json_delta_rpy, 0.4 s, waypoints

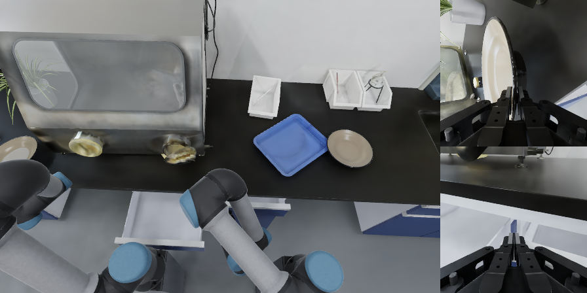R 286 53 -59, 88 37 -31, 39 -92 0, 1. L 342 904 108, 67 47 -58, -41 -42 -81, 7. Camera -98 38 1069, 53 0 -85, 4 -100 2

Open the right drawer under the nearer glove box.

{"right": {"position": {"x": -1.6, "y": -0.1, "z": 5.6}, "rotation": {"roll": -0.9, "pitch": 1.9, "yaw": 0.6}, "grip": 0.00}, "left": {"position": {"x": 0.4, "y": 0.1, "z": 0.7}, "rotation": {"roll": -0.1, "pitch": 0.0, "yaw": 0.1}, "grip": 0.00}}
